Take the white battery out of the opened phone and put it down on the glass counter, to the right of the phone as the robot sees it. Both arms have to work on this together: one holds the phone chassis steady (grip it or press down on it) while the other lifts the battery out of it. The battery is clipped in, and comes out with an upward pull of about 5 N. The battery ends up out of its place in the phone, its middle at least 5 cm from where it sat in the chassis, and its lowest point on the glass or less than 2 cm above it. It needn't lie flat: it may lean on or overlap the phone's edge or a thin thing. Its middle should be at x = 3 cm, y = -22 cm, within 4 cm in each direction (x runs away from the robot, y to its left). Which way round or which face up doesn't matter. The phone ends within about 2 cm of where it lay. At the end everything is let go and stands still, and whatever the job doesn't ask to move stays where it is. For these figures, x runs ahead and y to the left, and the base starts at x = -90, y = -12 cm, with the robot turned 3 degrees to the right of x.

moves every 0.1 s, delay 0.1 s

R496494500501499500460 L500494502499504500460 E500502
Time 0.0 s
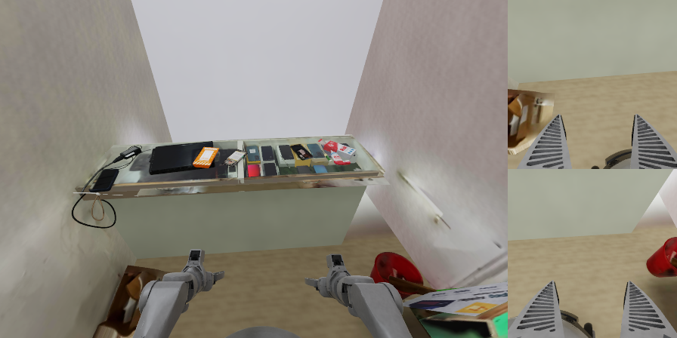C537 R567713344501588547600499500119e555606228 L452709348502585553600499498119e440606228 E500536

R493488501502497500460 L501487505498508500460
R486480500503494500460 L499477510498513501464
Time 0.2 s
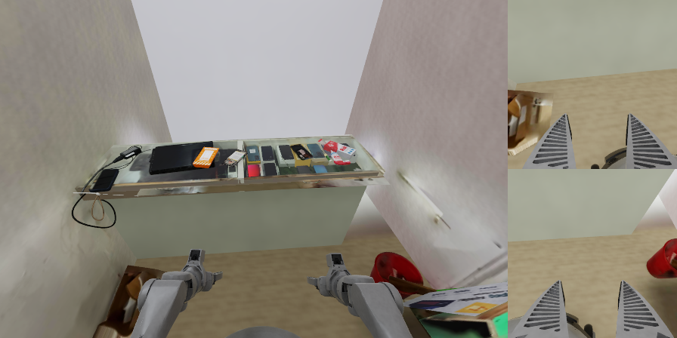C537 R565710345500587549600500501075e556606227 L453707348505586551600499493075e437605230 E500536

R482474500503493500460 L499470512497516501488
R479471499504493500460 L497467514496517502495
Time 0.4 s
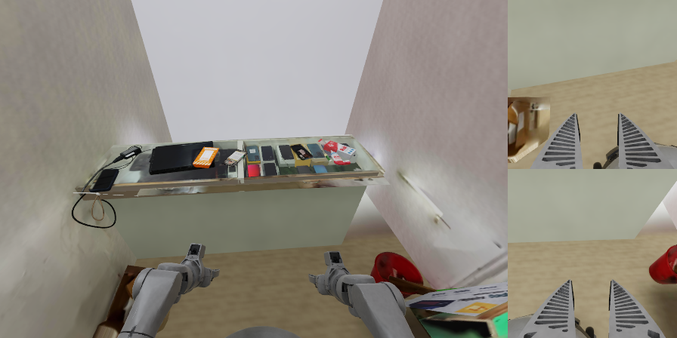C537 R561704345497586551600500506041e557605224 L454702350511587548598498481063e431604234 E500536

R478470499504492500460 L497466515495517503500
R475469498504492500475 L496464515495517504500
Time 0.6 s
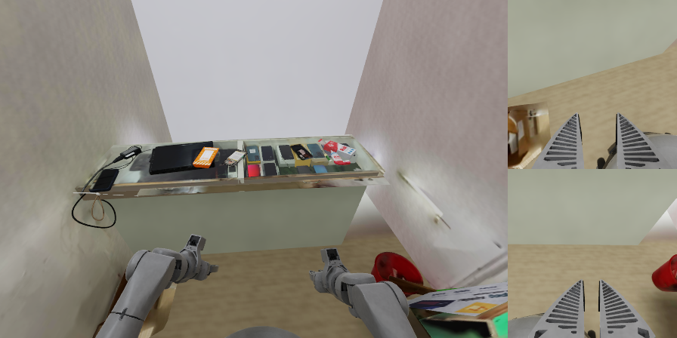C537 R556698346493584554599500512004e558605221 L455696352516589542595498469063e423601241 E500536

R473468500505492500500 L495462516495517504500
R467467500505491501500 L494461517494516505500
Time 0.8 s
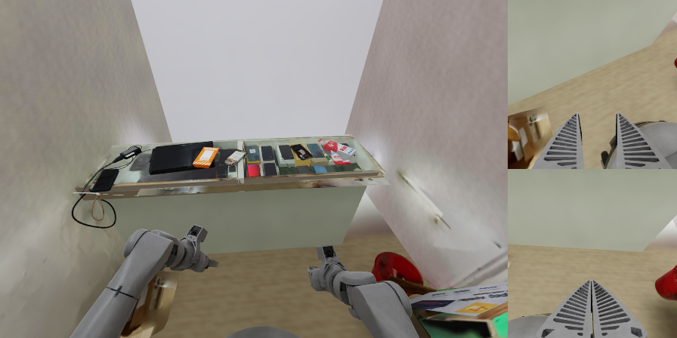C537 R550691346490582557598500517000e559604219 L456689353519591535590497457063e415596251 E500536

R464466499505490501500 L493459518494515506500
R462466499506490500500 L489458519494513507500
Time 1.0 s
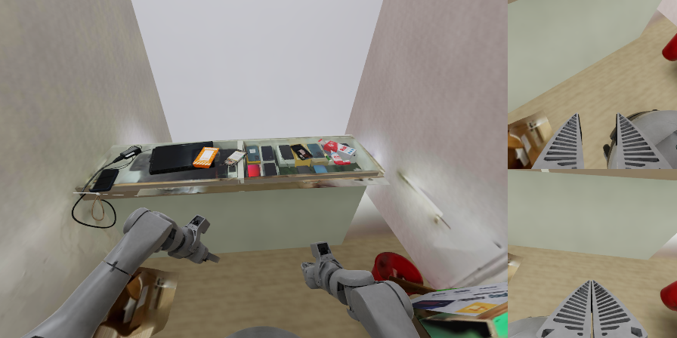C537 R542684347485579559597500524000e561604216 L458683355522593530585496448063e408588261 E500536

R461466499506490500500 L486454518493513509500e464405578
R459468500505491501500 L478448522493511511500e477402577
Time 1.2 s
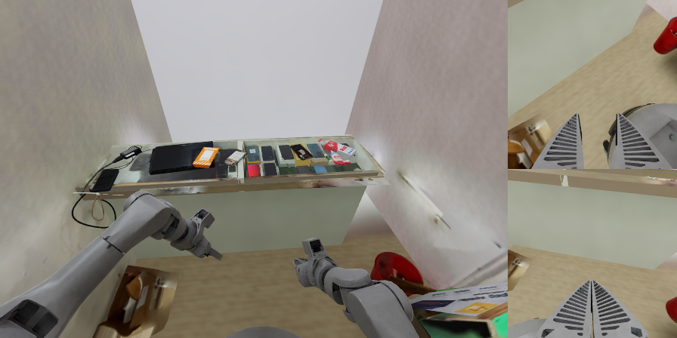C537 R531675346479576562594500533000e562603214 L461679354522596520578495438063e402572276 E500536

R458469500505491502500 L475444527494508511500e490404570
R457469502505491502500 L477442532496504510500e502414557
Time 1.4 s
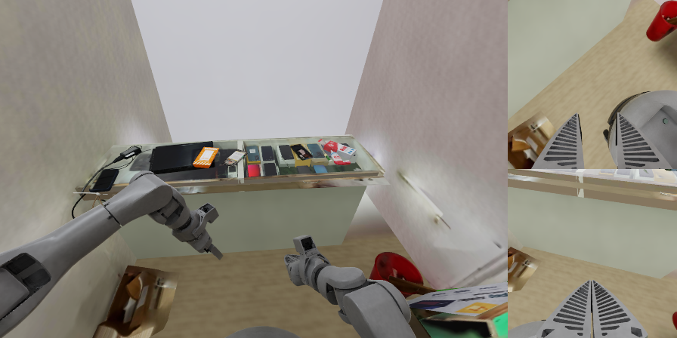C537 R524671346475574562593500537000e562603214 L459674353518597513575495434063e401561285 E500536

R456469503505492501500 L485444534498502508500e511427546
R455470503505492501500 L493449534500499506500
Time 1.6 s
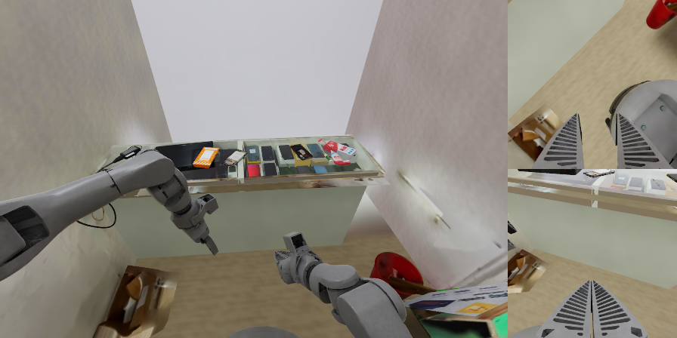C537 R512663346468571563589500545000e562603215 L456663357512599508574496433063e403544297 E500536

R455470504505492502500 L501458525500498505500
R456472504505492502500 L503465516498497505500
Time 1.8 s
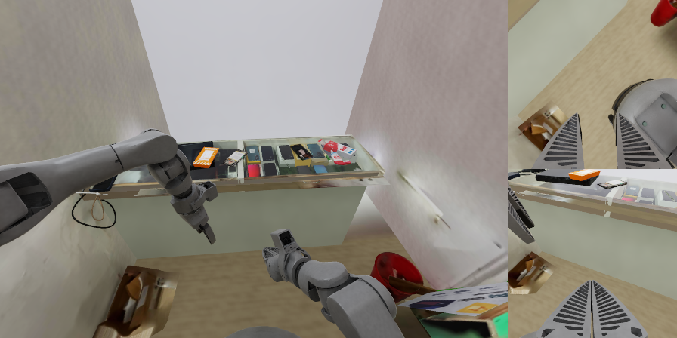C537 R504659346465569563587500549000e562604216 L456658359509599506575497434063e406538301 E500536

R455473504505493502500 L504467514498495504500
R454473504505493502500 L504467515499493504500
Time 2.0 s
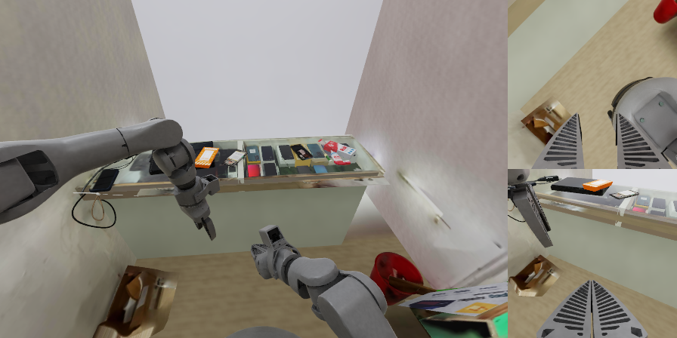C537 R492652345458566563584500555000e560604219 L457651361505600503579498438063e411529306 E500536

R452474504505493502500 L503471510498491504500
R459479504504494501500 L503476508498491503500
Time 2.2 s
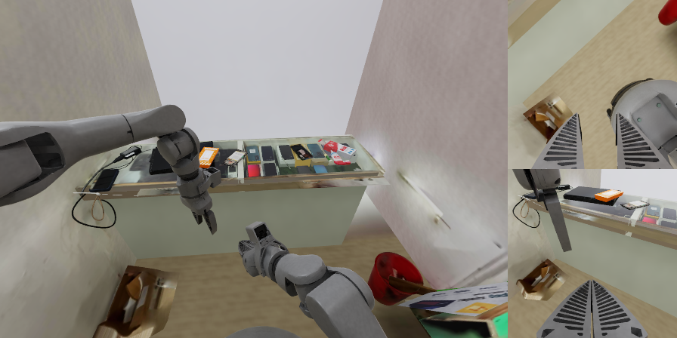C537 R482648345454563563581500559000e558605222 L457646361503600500583498444063e415525309 E500536

R465482503503495501500 L503480508499491502500
R475487503503497501500 L502486505500493501500e513476505
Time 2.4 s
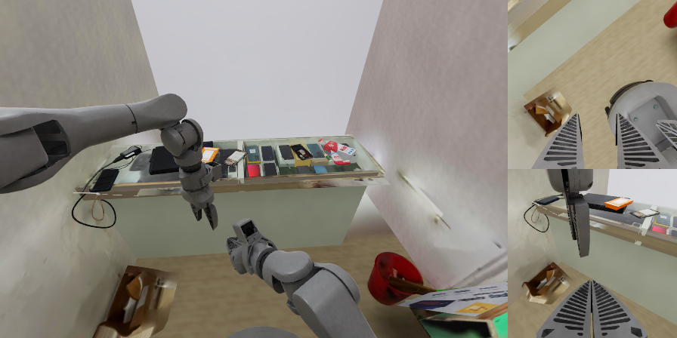C537 R475644345451562562579500562000e556605224 L457644361501600498586498449063e418521310 E500536

R483492503502498501500 L502489506500495501500e511476503
R491495502 L504488509
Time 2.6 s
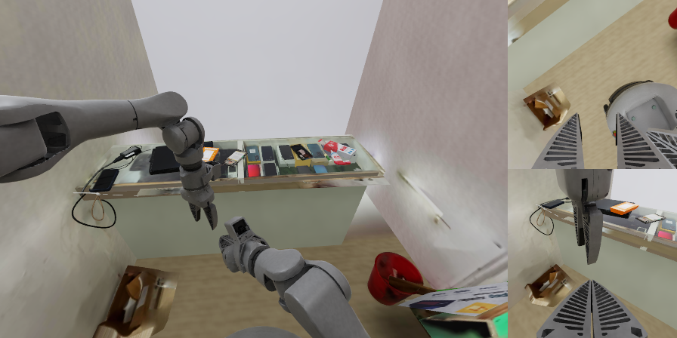C537 R473644345451561562578500562000e555605224 L458643362501600498587498451063e419519311 E500536

R497497502 L503494506
hold
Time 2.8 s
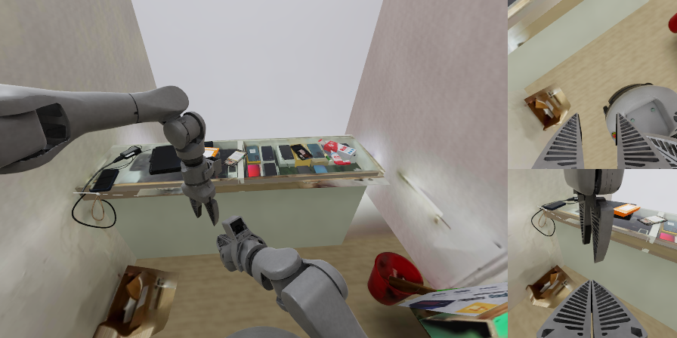C537 R472643346450561562578500563000e555605225 L458641363501600499587499452063e420517311 E500536

hold
hold
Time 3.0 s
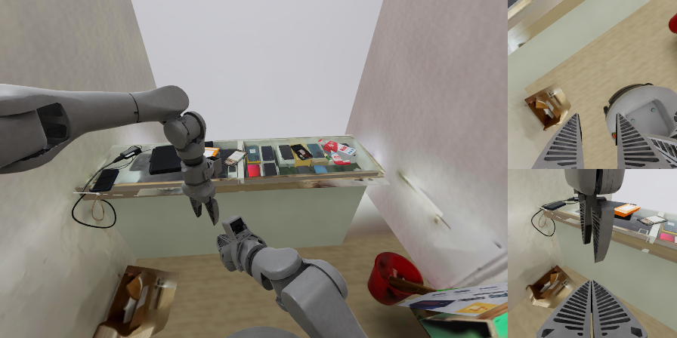C537 R472643346450560562578499563000e555605225 L458641363501600499588499452063e420517311 E500536

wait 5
B505500499
B510499499
B515499499
B519499499
B521499499
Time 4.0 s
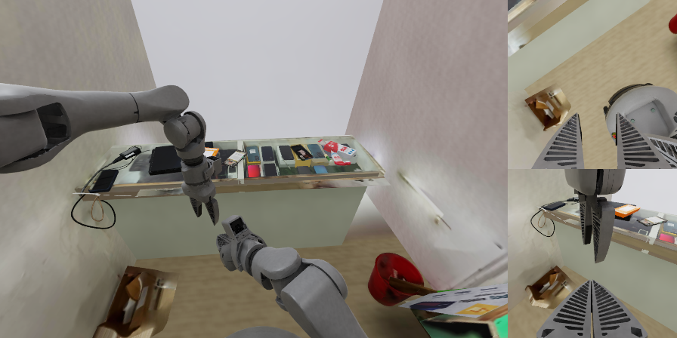C537 R472643346450560562578499563000e555605225 L458641363501600499588499452063e420517311 E500536

B522499499
B522499499
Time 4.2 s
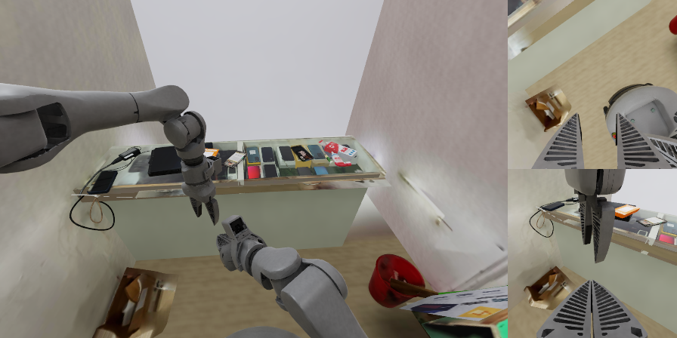C537 R472643346450560562578499563000e555605225 L458641363501600499588499452063e420517311 E500536

B522498498
B522498498
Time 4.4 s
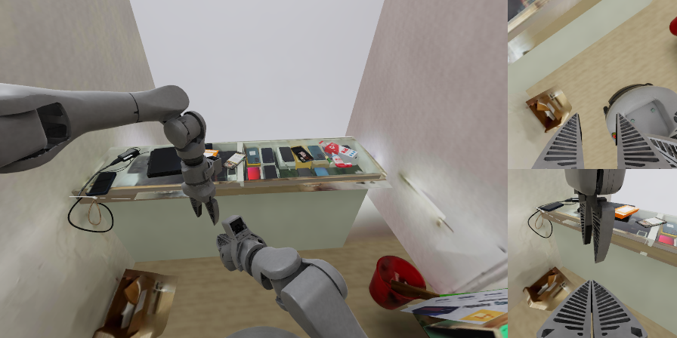C537 R472643346450560562578499563000e555605225 L458641363501600499588499452063e420517311 E500536

B521498498
B521498499
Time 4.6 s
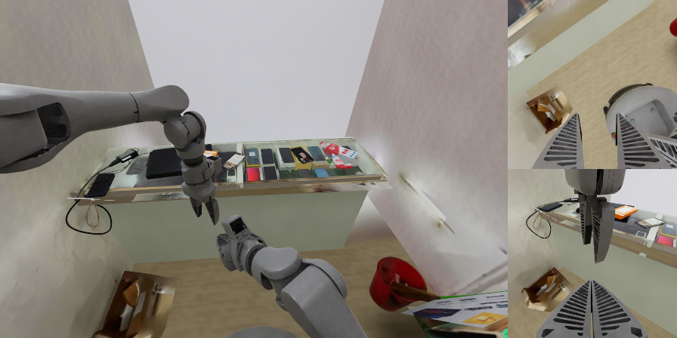C537 R472643346450560562578499563000e555605225 L458641363501600499588499452063e420517311 E500536

B521498499
B522498499
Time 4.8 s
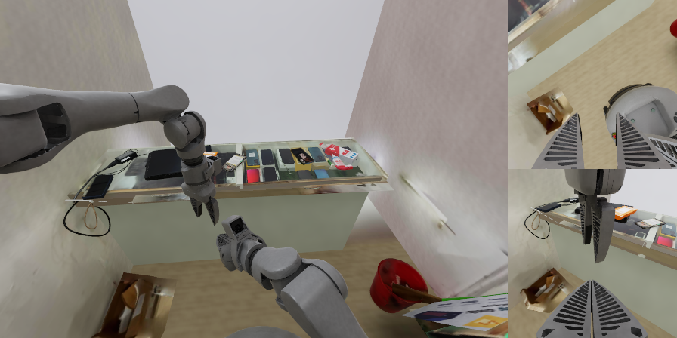C537 R472643346450560562578499563000e555605225 L458641363501600499588499452063e420517311 E500536

B522498498
B522498498
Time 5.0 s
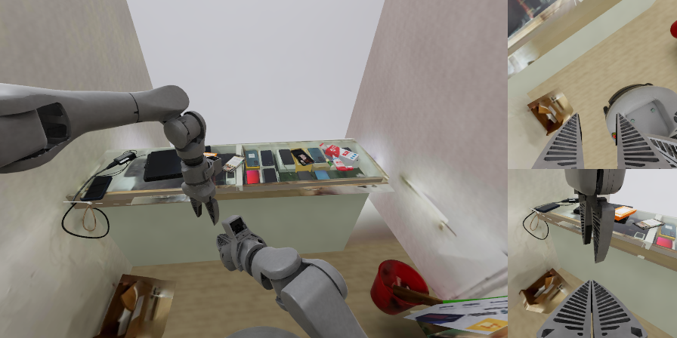C537 R472643346450560562578499563000e555605225 L458641363501600499588499452063e420517311 E500536

B522498498
B522498499
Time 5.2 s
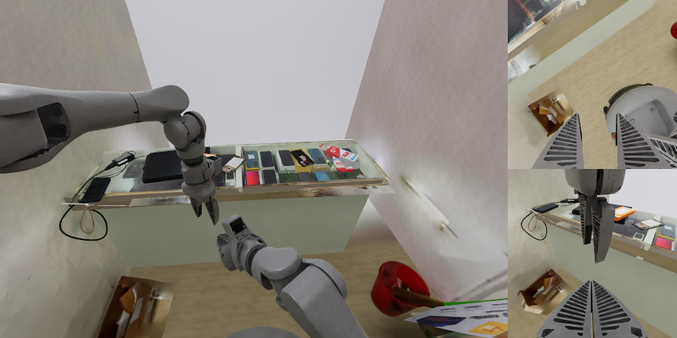C537 R472643346450560562578499563000e555605225 L458641363501600499588499452063e420517311 E500536

B522498499
B522498499
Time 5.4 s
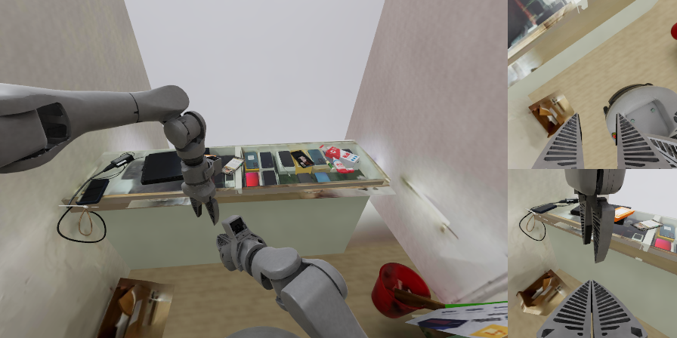C537 R472643346450560562578499563000e555605225 L458641363501600499588499452063e420517311 E500536

B522498499
B521498498
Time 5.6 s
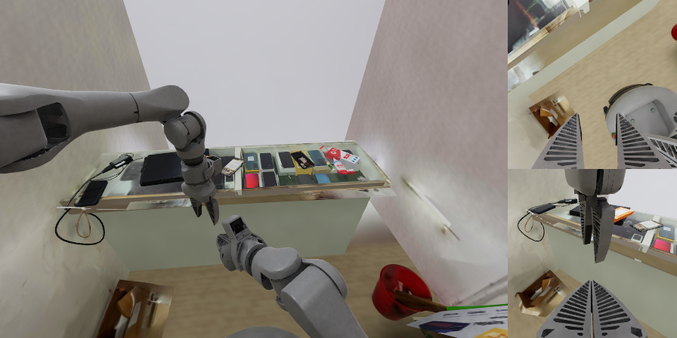C537 R472643346450560562578499563000e555605225 L458641363501600499588499452063e420517311 E500536

B521498498
B521498498
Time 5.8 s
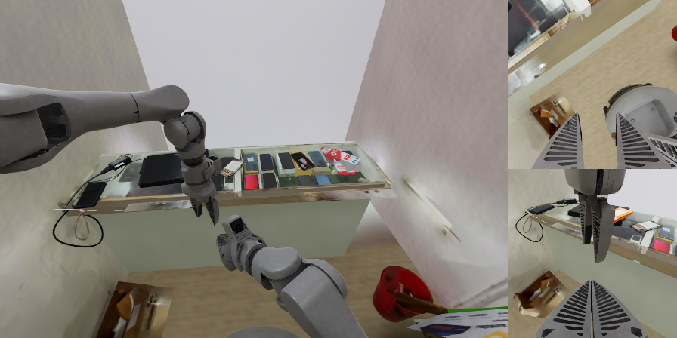C537 R472643346450560562578499563000e555605225 L458641363501600499588499452063e420517311 E500536

B521499499
B522499499
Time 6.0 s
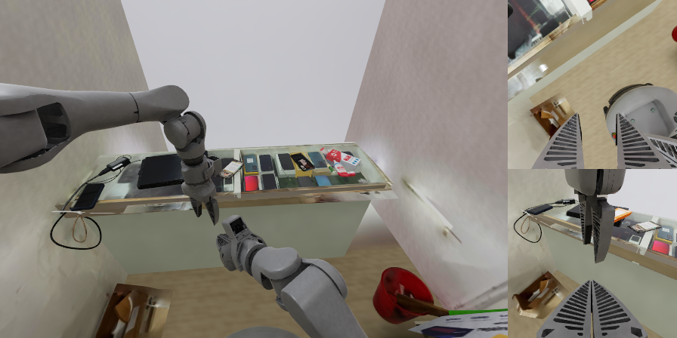C537 R472643346450560562578499563000e555605225 L458641363501600499588499452063e420517311 E500536

B522499499
B522498498
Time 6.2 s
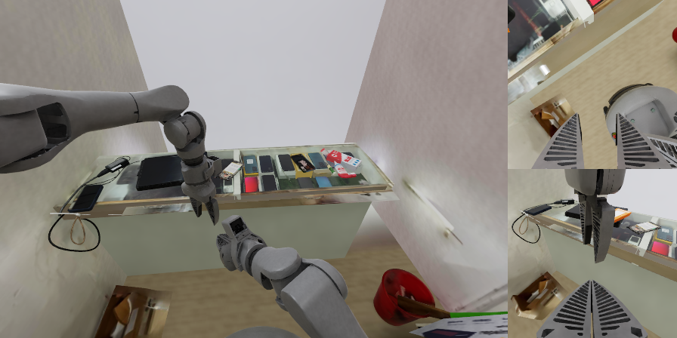C537 R472643346450560562578499563000e555605225 L458641363501600499588499452063e420517311 E500536

B522498498
B522498499
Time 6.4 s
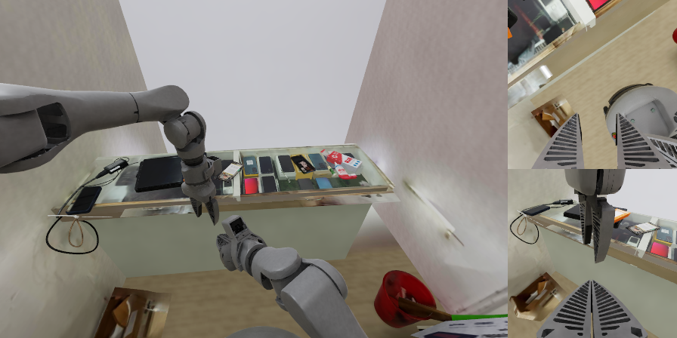C537 R472643346450560562578499563000e555605225 L458641363501600499588499452063e420517311 E500536

B522498499
B522498499
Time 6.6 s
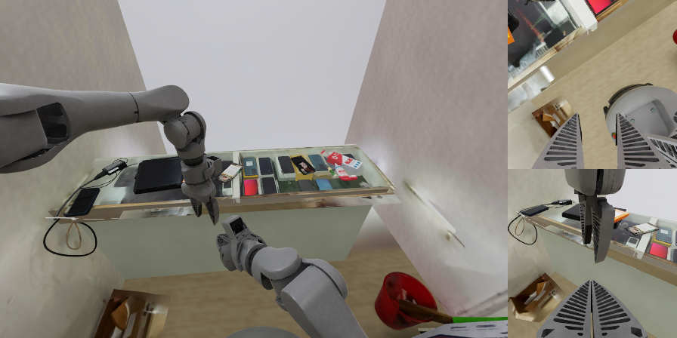C537 R472643346450560562578499563000e555605225 L458641363501600499588499452063e420517311 E500536

B522498498
B522498498
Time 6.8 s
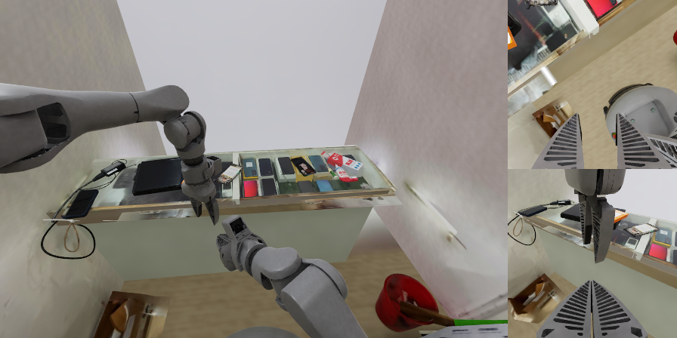C537 R472643346450560562578499563000e555605225 L458641363501600499588499452063e420517311 E500536

B522498498
B521498499
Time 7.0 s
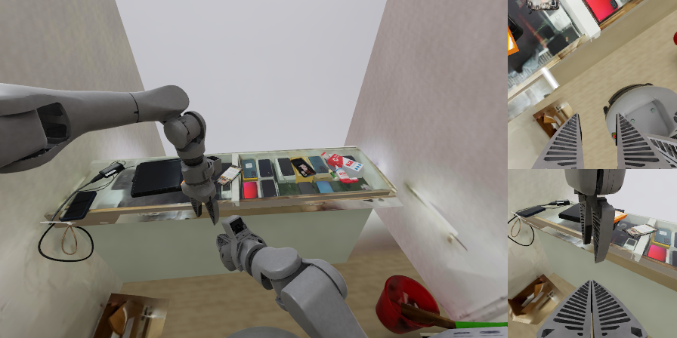C537 R472643346450560562578499563000e555605225 L458641363501600499588499452063e420517311 E500536

B521498499
B521498499
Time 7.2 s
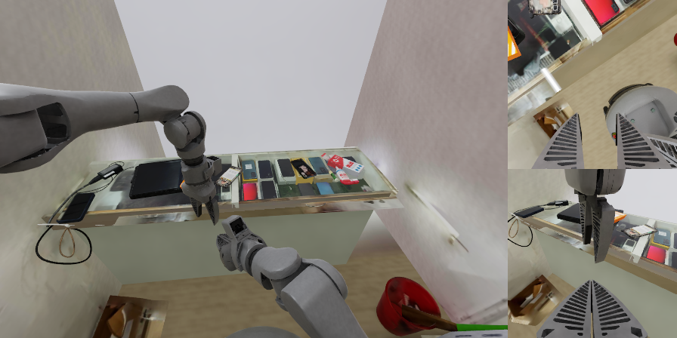C537 R472643346450560562578499563000e555605225 L458641363501600499588499452063e420517311 E500536

B522498498
B522498498
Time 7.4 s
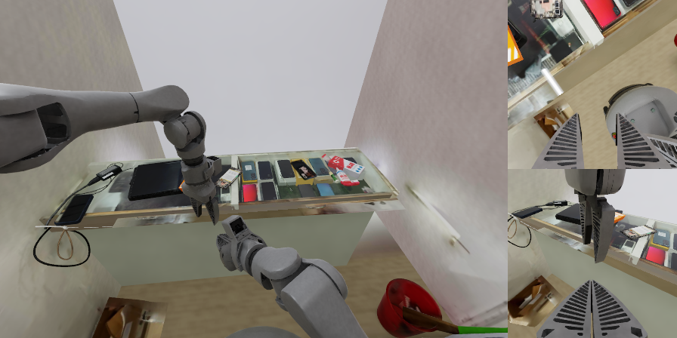C537 R472643346450560562578499563000e555605225 L458641363501600499588499452063e420517311 E500536

B522498498
B522498499
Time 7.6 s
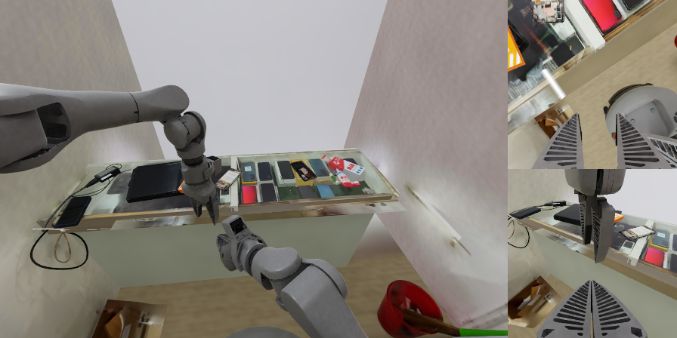C537 R472643346450560562578499563000e555605225 L458641363501600499588499452063e420517311 E500536

B522498499
B522498499
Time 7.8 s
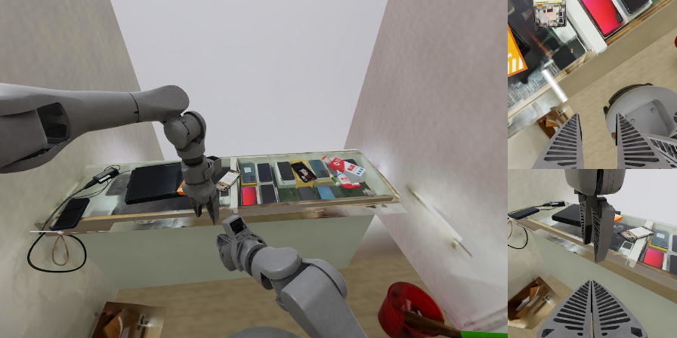C537 R472643346450560562578499563000e555605225 L458641363501600499588499452063e420517311 E500536

B522498499
B521498498
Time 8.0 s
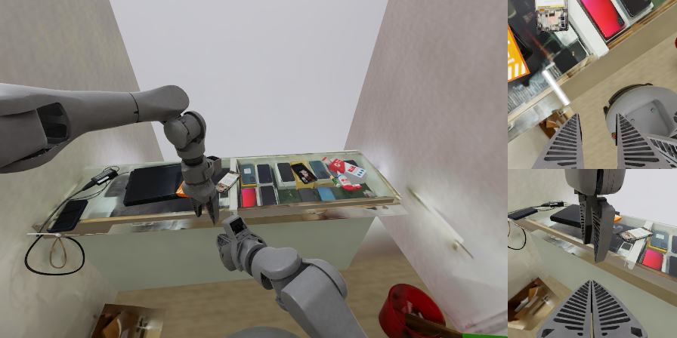C537 R472643346450560562578499563000e555605225 L458641363501600499588499452063e420517311 E500536

B521499498
B521499498
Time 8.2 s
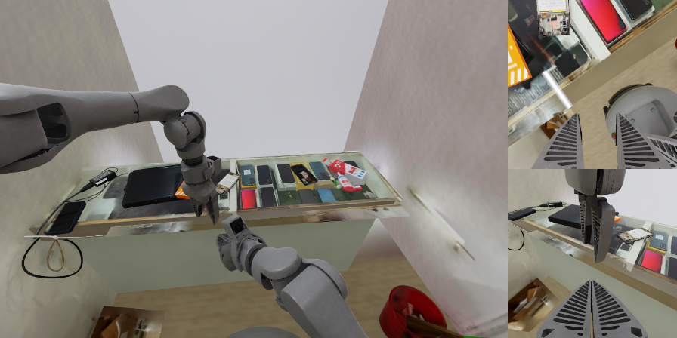C537 R472643346450560562578499563000e555605225 L458641363501600499588499452063e420517311 E500536

B522499499
B522498499
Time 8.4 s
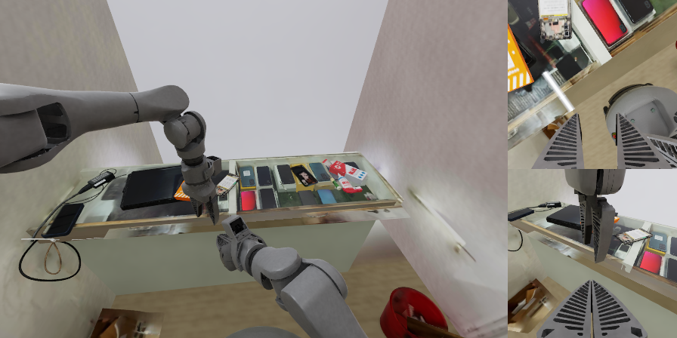C537 R472643346450560562578499563000e555605225 L458641363501600499588499452063e420517311 E500536

B522498499
B522498498
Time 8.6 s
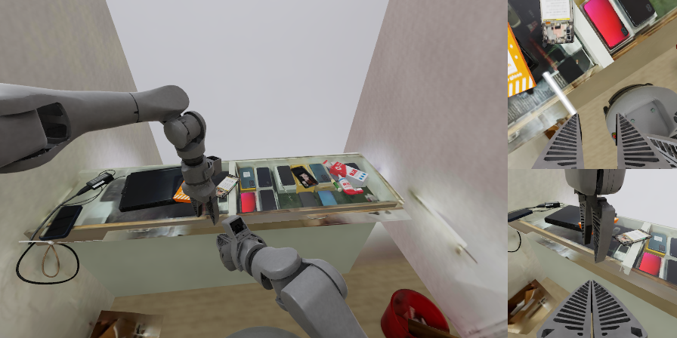C537 R472643346450560562578499563000e555605225 L458641363501600499588499452063e420517311 E500536

B522498498
B522498499
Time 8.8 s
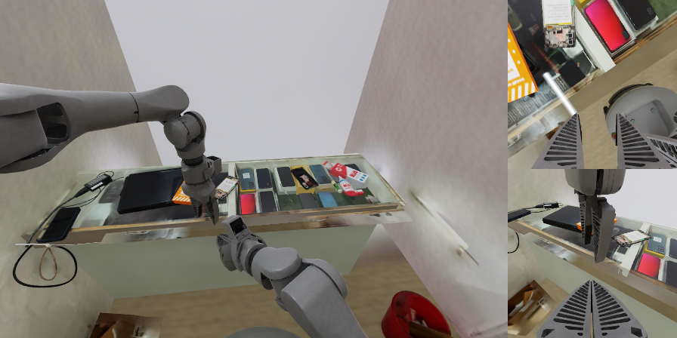C537 R472643346450560562578499563000e555605225 L458641363501600499588499452063e420517311 E500536

B522498499
B522498499
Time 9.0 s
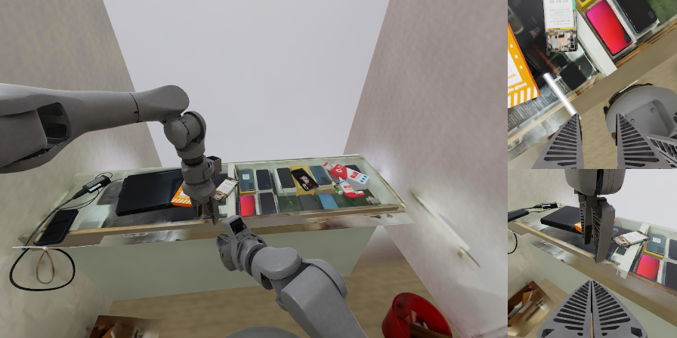C537 R472643346450560562578499563000e555605225 L458641363501600499588499452063e420517311 E500536

B521498498
B521498498
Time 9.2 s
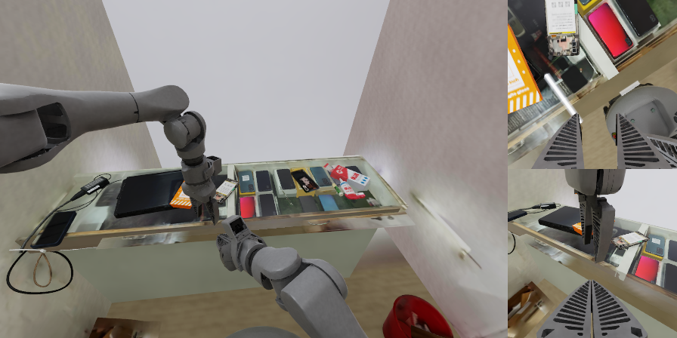C537 R472643346450560562578499563000e555605225 L458641363501600499588499452063e420517311 E500536

B521498498
B522498499
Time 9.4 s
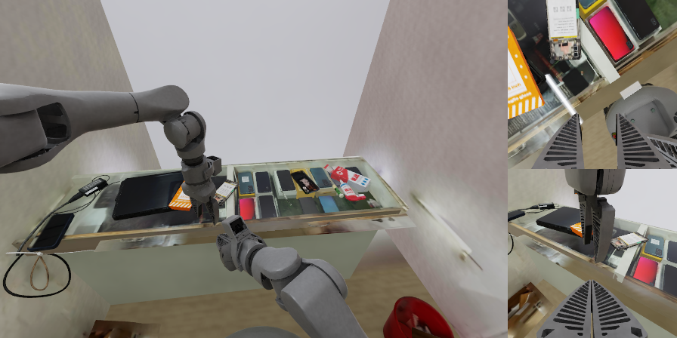C537 R472643346450560562578499563000e555605225 L458641363501600499588499452063e420517311 E500536

B522498499
B522498499
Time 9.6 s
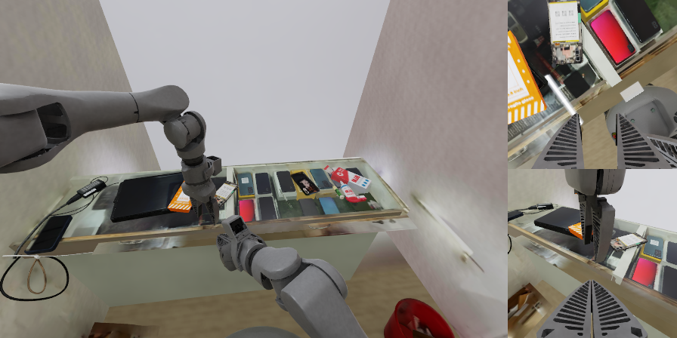C537 R472643346450560562578499563000e555605225 L458641363501600499588499452063e420517311 E500536

B522498498
B522498498
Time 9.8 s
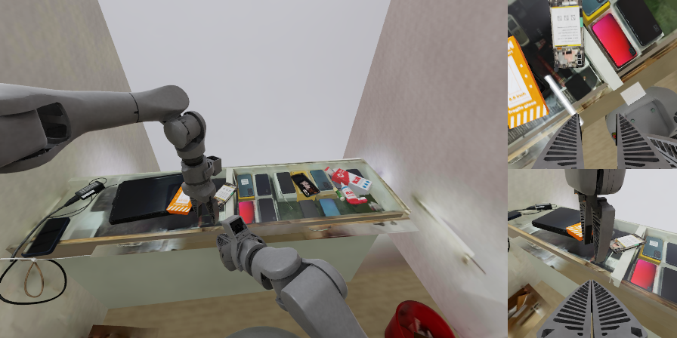C537 R472643346450560562578499563000e555605225 L458641363501600499588499452063e420517311 E500536

B522498499
B522498499
